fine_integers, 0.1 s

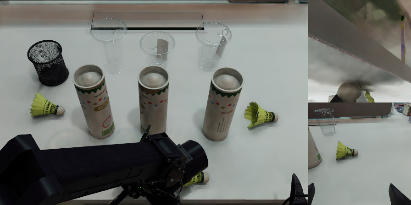R 241 -299 116, 98 1 -21, 1 -100 -5, 87. L 294 70 14, 39 39 -84, -71 71 0, 17. Camera -4 9 702, 59 1 -81, 1 -100 -1
24109,-29929,11554,-24150,396,-19461,8726,29399,7039,1407,-9899,23937,2937,1694

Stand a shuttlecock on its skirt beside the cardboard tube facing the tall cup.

24110,-29930,11555,-24150,396,-19462,8726,29617,7105,3172,-11013,24024,1993,0
